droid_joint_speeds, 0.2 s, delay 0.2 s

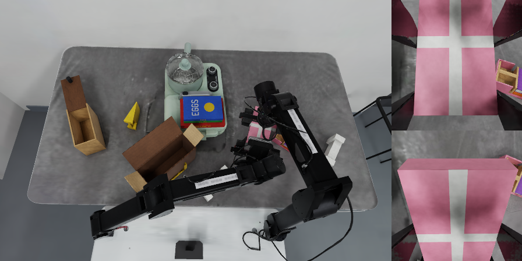R joints 12 96 89 -70 7 27, 352 -252 173, 20 -13 -97, -26 -96 8, 75. L joints -74 140 124 -30 -44 -41, 300 -240 144, 81 -26 -52, -26 -96 7, 75. Camera 4 11 941, 39 -3 -92, 2 -100 4

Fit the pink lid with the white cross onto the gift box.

[-0.01, -0.01, 0.00, -0.01, 0.01, -0.01, 0.61, -0.06, -0.10, -0.08, -0.09, -0.04, -0.08, 0.00]
